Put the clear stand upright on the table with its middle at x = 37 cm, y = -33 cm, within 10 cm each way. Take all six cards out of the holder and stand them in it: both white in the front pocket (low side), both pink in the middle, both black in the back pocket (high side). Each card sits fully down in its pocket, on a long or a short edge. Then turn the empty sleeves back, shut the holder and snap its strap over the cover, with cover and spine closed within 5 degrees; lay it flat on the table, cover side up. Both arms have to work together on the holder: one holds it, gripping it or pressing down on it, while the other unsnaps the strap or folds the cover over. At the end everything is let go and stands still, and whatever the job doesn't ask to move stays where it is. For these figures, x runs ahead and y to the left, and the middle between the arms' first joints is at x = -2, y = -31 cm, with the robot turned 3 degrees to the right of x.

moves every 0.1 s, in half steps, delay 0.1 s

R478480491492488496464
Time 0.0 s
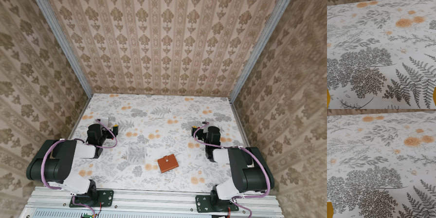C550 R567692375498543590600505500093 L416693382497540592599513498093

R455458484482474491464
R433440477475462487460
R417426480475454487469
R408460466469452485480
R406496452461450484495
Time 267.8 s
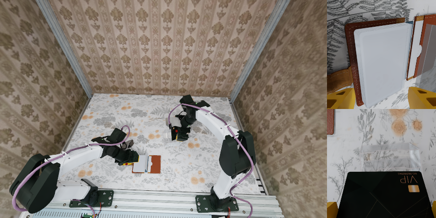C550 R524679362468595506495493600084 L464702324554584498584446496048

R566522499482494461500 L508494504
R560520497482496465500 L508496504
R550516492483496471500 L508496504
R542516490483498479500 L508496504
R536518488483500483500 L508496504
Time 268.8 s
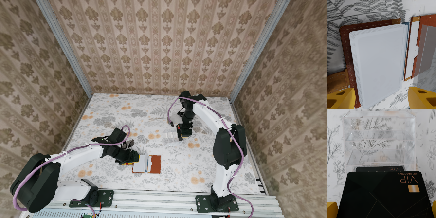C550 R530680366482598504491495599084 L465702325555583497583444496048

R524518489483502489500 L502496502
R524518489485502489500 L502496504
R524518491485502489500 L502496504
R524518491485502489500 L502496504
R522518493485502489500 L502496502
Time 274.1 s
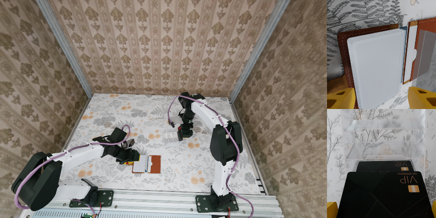C550 R532685366487599496492503600084 L466702326556583498582444496048

R484546501 L496518492
R482540503 L493516488
R482530501 L491516484
R484528499 L491516484
R484530497 L491516482
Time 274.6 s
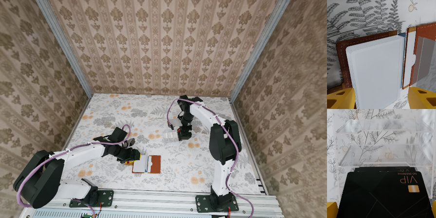C550 R531690366488599496491503600084 L466703327557582500582443495048

R486532495 L491516482
R484534495 L491516482
R486530497 L491516482
R486524497 L491516482
R488520497 L493512486
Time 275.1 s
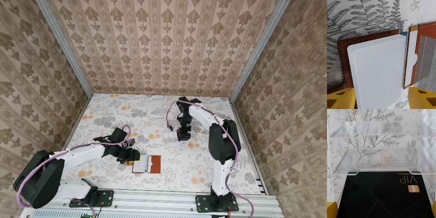C550 R531693366487599496491502600084 L466704326556583499582444496048

R490516494 L498506492
R490516492
R490516492
R490516492
R490516492
R490516492
R490516492
R492512494
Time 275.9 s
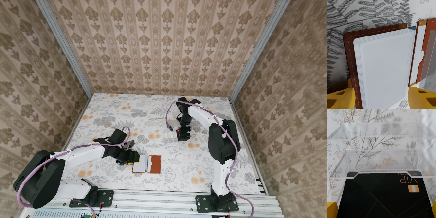C550 R530695366488599496491503600084 L465705325556583498583444496048

R496506498
R498504500
R498504498
R498504498
R498504498
R498504498
R498504498
R498504498
R500504496
R500504496
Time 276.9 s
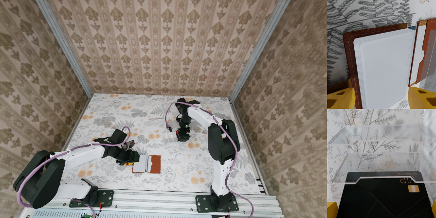C550 R529695366488599496492503600084 L465705325556583498583444496048

R500504496
R500504496500498500514
R500504496500498500509
R500506496500498500507
R500506496
R500506496
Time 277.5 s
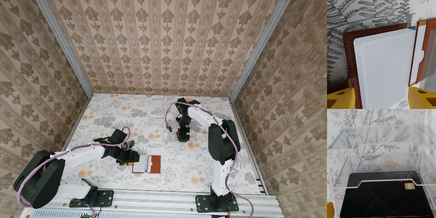C550 R529695366488599497492502600092 L465705325556583498583444496048

R500504496
R498496500
R496488502
R496480506
R492472510
R494460510500498506500
R498450506498500510500
R502440500497500514500
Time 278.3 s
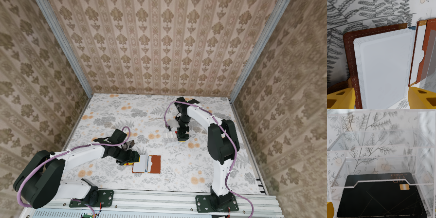C550 R528693367487599498492501600092 L465705325556583498583444496048

R502432496495500518500
R504440496497500516500
R506450496499498514500
R506458496498498510500
R506460498500498508500
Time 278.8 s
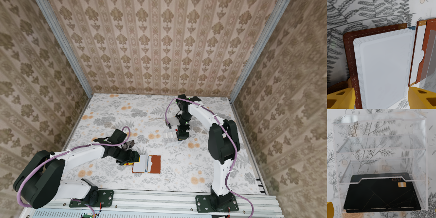C550 R527689367482598496492503600092 L465705325556583498583444496048

R506460500502498508500
R506460502502498508500
R506460502502498508500
R506460502502498508500
R506460502502498508500
R506460502502498508500
R504466502504500506500
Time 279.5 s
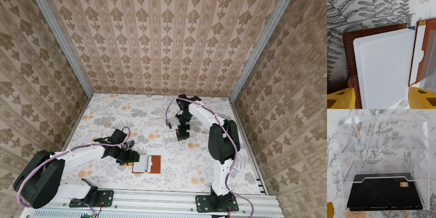C550 R527688367481598495491504600092 L465705325556583498583444496048

R504474500
R500480496
R500480498
R500480500
R500480500
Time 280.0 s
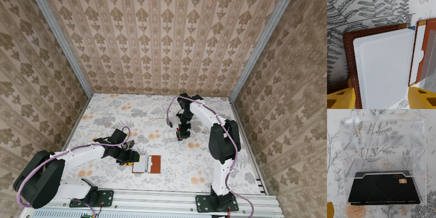C550 R528687367480598494491504600092 L465705325556583498583444496048

R500480500
R500480502
R500482502
R500482500
R500480502
R500482502
R500482502 L502500500
R500482502 L506500500
R500482502 L510500502
R500480502 L512500501
R500482502 L514500501
R500488502 L514502503
R500494500 L510502504
R500496500 L508502506
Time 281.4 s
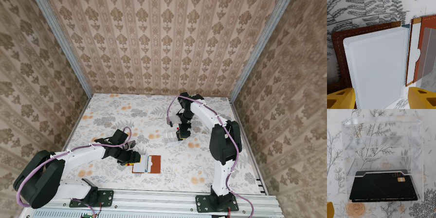C550 R528685367479598496491502600092 L467705325557582498582443494048

R500496500 L504504506
R500496500 L504502506
R500496500 L504504506
L504504506
L504504506
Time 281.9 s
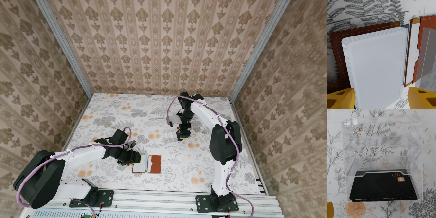C550 R528684367479598496491502600092 L467704325557582498582443494048

L504502506
L504502506
L504504506
L502504506
L502504506
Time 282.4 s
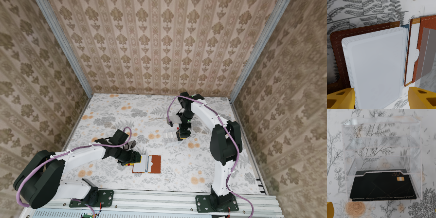C550 R528684367479598497491502600092 L468704325557582498582443495048

L502504506
L496496506
L492490506
L488486507
L484484505
L482484507
L482484507
L488484505
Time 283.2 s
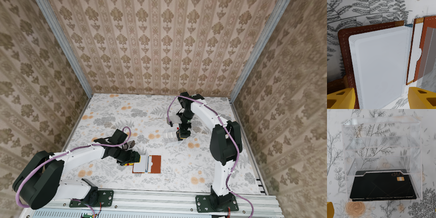C550 R528684367479598497491502600092 L466704325556583498582444497048

L492486502
L496486502
L496486504
L496492504
L498496504
L498502504
L498508502
L496508502
L496508500
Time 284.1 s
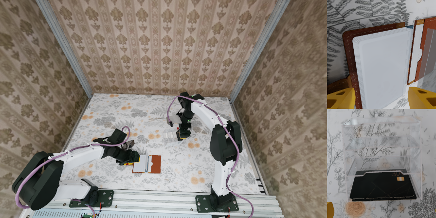C550 R528684367479598497491502600092 L466704325557582499582443495048

L496508498
L496508498
L494510498
L494510498
L494510498
L494510496
L494510496
L494508496
L496508498
L496508498
L496508498
L496506498
L496506498
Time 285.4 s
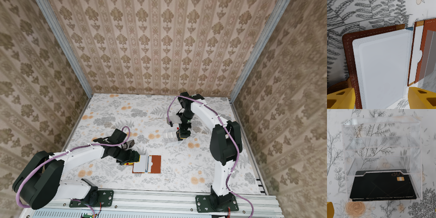C550 R528684367479598497491502600092 L466704326557582499582443495048

L496506498
L496504498
L496504498
L496504498
L498504496
L498504496
L498504496
L498504496
L498504496
L498504496
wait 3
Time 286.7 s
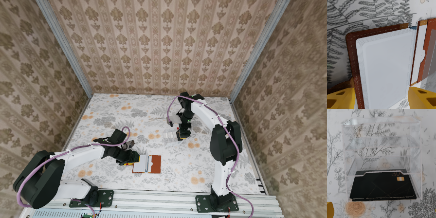C550 R528684366479598496491502600092 L465705325556583498583444496048

hold
L504500500
L508500500
L512498499
L516498501
L518496503
L520496503
L516494505
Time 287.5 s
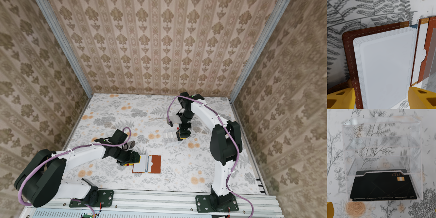C550 R528684366479598496491502600092 L466706325556583497583444495048

L512492507
L510492508
L508494508
L508494508
L508494508
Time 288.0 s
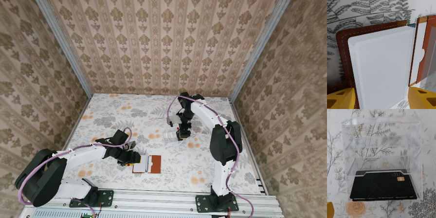C550 R528684366479598496491502600092 L467706324556583496583444495048

L508494508
L508494508
L506494508
L504494510
L502494510
L502494510
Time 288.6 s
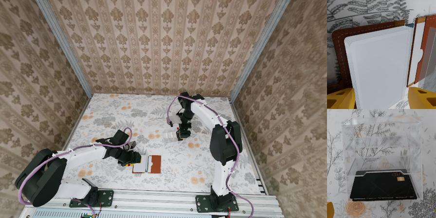C550 R528684366479598496491502600092 L467706324556582496582443496048

L502494510
L502494510
L502494510
L502494510
L502494508
L502496508
L500498504
L502498504
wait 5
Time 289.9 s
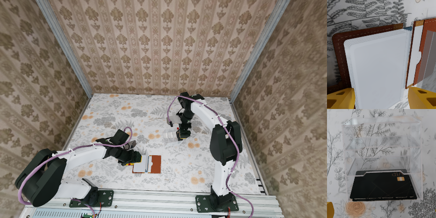C550 R528684366479598496491502600092 L468705325556583498583444496048

hold
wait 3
R485488481499506512500 L504494500
R472476459499514524500 L508490500500500496500
R457466440500516536500 L510480500500500492500
R445452436504518544500 L510474498499500488500
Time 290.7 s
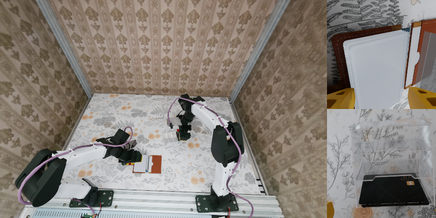C550 R527685362474597494494504600092 L468705326556583498583444496048

R435458437506514552500 L512464497499500476500
R427470435505508556500 L516452495498500466500
R436480457504502544500 L516456493499502468500
R434478461504502546500 L518456491498502460500
R430476457506502550500 L517462485494502456500
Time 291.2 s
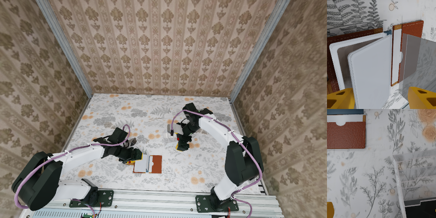C550 R520682347449586497501504600092 L471699327566575499575434495048

R442478461506500542500 L513470483494502462500
R438472457506500546500 L521468481494504466500
R432470459508500552500 L529462483497504468500
R444478462506500542500 L523468483497504474500
R447482468508500538500 L521474483497502480500
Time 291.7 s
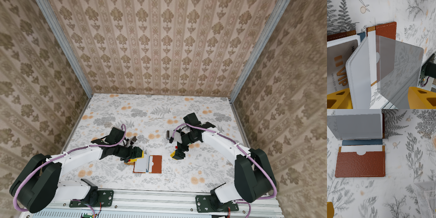C550 R513683336432573497501505600092 L474695328576564499564424497048

R447486480510500536500 L523480481497504486500
R451496472508500534500 L523484479497504488500
R461488486507500526500 L513488481498502490500
R464482496509500524500 L505490486498502492500
R466482500511500522500 L499494486498502494500
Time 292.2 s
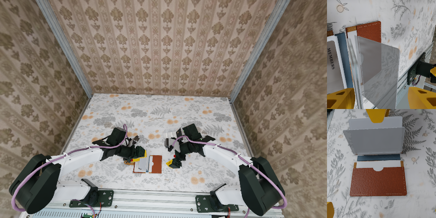C550 R507685329421562499502505600092 L479692327580561499561420497048

R470490491509498520500 L499494486498502494500
R472490491507498518500 L499494486498502494500
R474486495507498518500 L499494486500502494500
R474486497509498516500 L499494486500504494500
R474486495509498516500 L497494486500504494500
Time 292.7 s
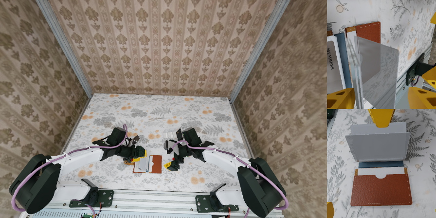C550 R505688326418557499503505600092 L479692327580560499560420498048

R476488493509498516500 L497494486500504494500
R478484497507498514500 L497494486500504494500
R480480501507498512500 L497496486500504494500
R482476505508496510500 L497496486500504494500
R484478503506496510500 L497494486500504494500
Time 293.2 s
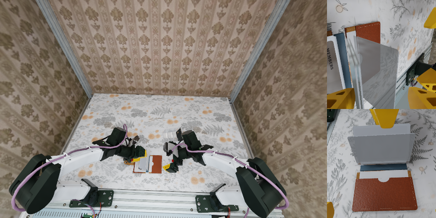C550 R504689325416555500503504600092 L479692327580560499560420498048

R486480501506496508500 L497494486500504494500
R486480501506496508500 L497496486500504494500
R486480503506496508500 L497496486500504494500
R486480503506496508500 L497494486500504494500
R486480503506496508500 L497494486500504494500
R486482503506496508500 L497494486500504494500
R486482503506496508500 L497496486500504494500
R488484503506498506500 L497496486500504494500
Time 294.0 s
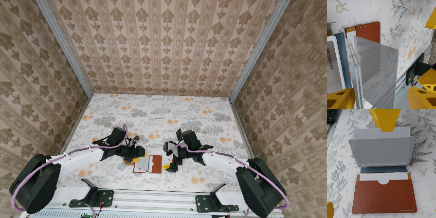C550 R503689325415553500502504600092 L479692327580560499560420498048

R488486501504498506500 L497496486
R490486500504498504500 L497496486
R490488500504498504500 L497496486
R490488500 L497498486
R492488500 L497498486
R492488500 L497498486
R492488502 L497498486
R492488502 L497498486
R492488500 L497498486
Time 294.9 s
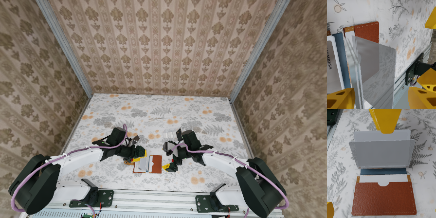C550 R503688325415553500502503600092 L479692327580560499560420498048

R492488502 L497498488
R492488502 L498500494
R492488502
R492488502
R492488502
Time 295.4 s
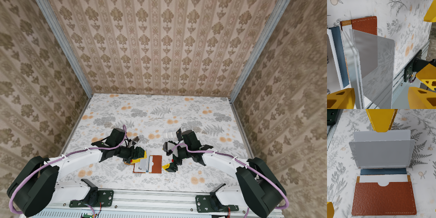C550 R503688325415553500502503600092 L479691325581558497558419498048

R492488500
R492488502
R494490502
R496492504
R496492502
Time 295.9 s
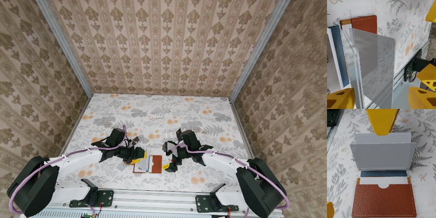C550 R502688325415552500501502600092 L479692325581558497558419497048

R496492502 L506500500
R496492502 L512500499
R496494502 L512500501
R496494502 L516500501
R498494504 L516502503
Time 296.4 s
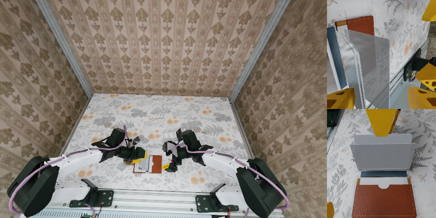C550 R502688325415552500501502600092 L480691325582557497557418495048

R498494504 L514504505496498504500
R498494502 L508506510496496504500
R498494504 L506506510496494504500
R498494504 L507504512496494504500
R498494502 L507504512496494504500
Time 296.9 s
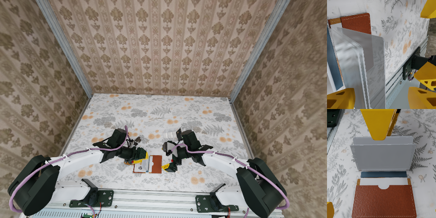C550 R502687325414552500501502600092 L481691324582557496556418494048

R498494504 L504504510496496504500
R498494502 L504504510496496504500
R498494504 L504504510496496504500
R498496504 L504504510496494504500
R498494504 L504504510496494504500
R498496502 L504502510498496504500
R498496502 L504500510
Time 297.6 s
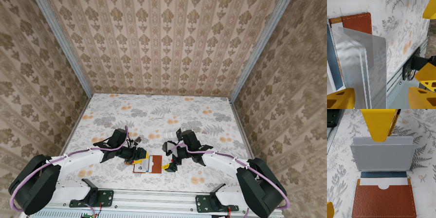C550 R502687325414552500501502600092 L481691324582557495557418496048

R498496504 L504500510
R498496504 L504500510
R498496502 L504500510
R498496502 L504500510
R498496502 L505500512
R498496504 L502498510
R498496504 L500500506
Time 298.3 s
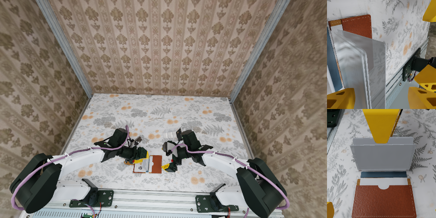C550 R502687325414552500501502600092 L482691325582558496557418496048

R498496502
R498496502
R498496502
R498496502 L476494503
R498496502 L454486504
R498496502 L448486500504504502500
R498496502 L454480492508510502500
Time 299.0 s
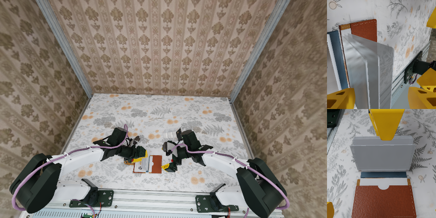C550 R502687325414552500501502600092 L478692327580560498560420498048

R498496502 L467484481518526503500
R500496504 L473488479526534507500
R500496504 L473494481534540508500
R500496504 L473502481537542510500
R500526502500502508500 L473510485537540512500
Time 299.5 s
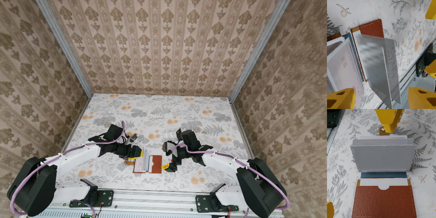C550 R502687325414552500501502600092 L473690327577564496561425476048

R502556502501502514500 L475514487535538514500
R506572500499502514500 L477514489529530513500
R508582496494502508500 L479516489529530515495
R504562506500504510500 L479516489531534515495
R498552508504504510500 L482516491535536516495
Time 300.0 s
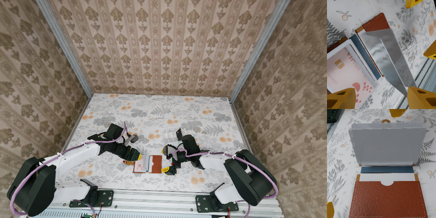C550 R501696324411546499500502600092 L471691327572569496559435452045

R498552506502504506500 L484516491537538518500
R502536504 L485518487535540518500
R504522502 L483518487533540521500
R510518498 L483518489529540521500
R512524491494502496500 L485518489525542521500
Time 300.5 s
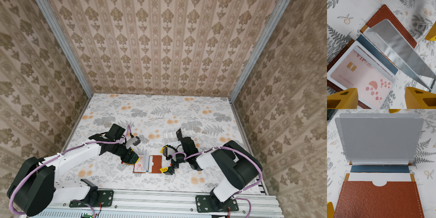C550 R500700327409541502501497600092 L469693327564577498550456425042

R514528489492502494500 L485520487521542523500
R513528487490502494500 L485522485519542525500
R514530489490502494500 L483524481519540525500
R514530489490502494500 L483524481517540525500
R514530489490502494500 L483524483517540525500
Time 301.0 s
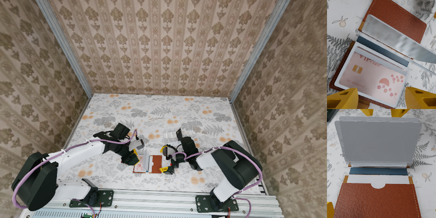C550 R499700327409541502501497600092 L470695327555583496536472411042

R514530489490504494500 L483522485517540525500
R514530489490504492500 L483522485517540525500
R514526489492502494500 L483522483517540525500
R512522491494502494500 L483522485517540525500
R512522491494502494500 L481522485517540527500
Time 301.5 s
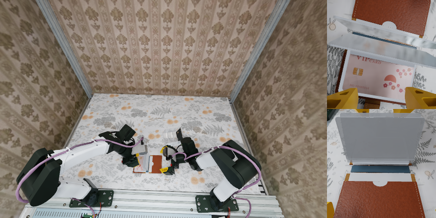C550 R500701326409541501501499600092 L470698326543590497514490401042

R512522491494502494500 L481520487517538527500
R512522491494502494500 L481520489517536527500
R512522491494502494500 L482518491511526522500
R510520494494502494500 L482516493505516516500
R508514496496502496500 L482514495499508512500
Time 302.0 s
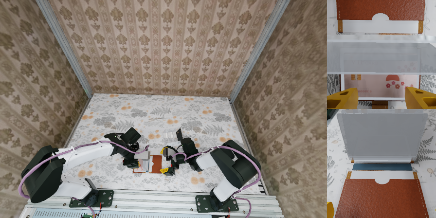C550 R500702325409542500501500600092 L470701326533594500496502400042

R506508500 L488514495498506508500
R506508500 L490512494496504508500
R504506502 L492512496496504506500
R504506502 L492512496496504506500
R504506502 L494510496498504506500
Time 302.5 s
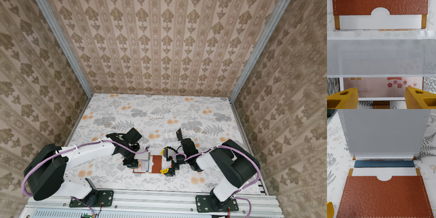C550 R500702325410543500501501600092 L470702326531595499495500400042

R504506502 L496510498
R504506502 L498508500
R504506502 L500510502
R504504502 L500508502
R504504502 L500508502
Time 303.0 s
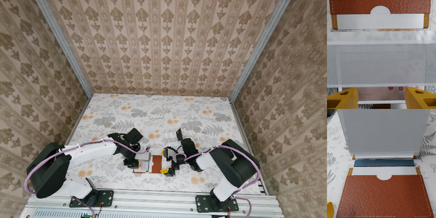C550 R501703325410543500501501600092 L470703326530595499495500400042

R504504502 L500508502
R504504500 L500508500
R502504500 L498506500
L496504498
L496504498
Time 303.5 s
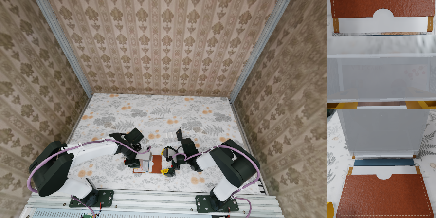C550 R501703325410543500501501600092 L471704327530595499495500400042

L494504498
L494504496
L494504496
L494504496
L494504496
L494504496
L494504496
L494504496
L496504496
L496502496
L496502496
L496500496
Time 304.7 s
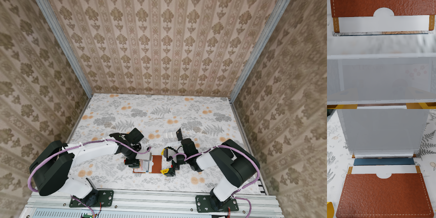C550 R501703325410543501502501600092 L471704327530596499494501400042

L498500498
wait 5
R496506498 L498508498
R494512496 L500512498
R492512498 L498514496
R492502500 L498518494
R490492502504498504500 L498522494
R490490502504498504500 L498522494
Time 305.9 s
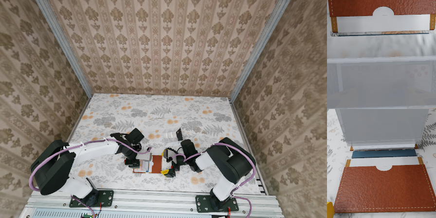C550 R501706325411545501502503600092 L471705327529596499494500400042

R492490500 L494526492
R492490500 L494528490
R492490500 L494528490
R492490500 L494522490
R492490500 L494518492
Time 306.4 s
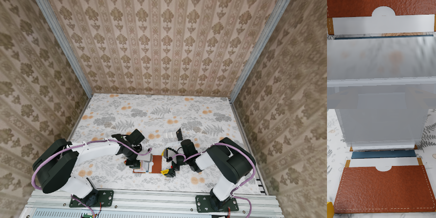C550 R501706325411545501502503600092 L472707327529596499493501400042

R492490500 L492518492
R492492500 L492516492
R492492500 L492518492
R494494500 L492518492
R494494500 L492518492
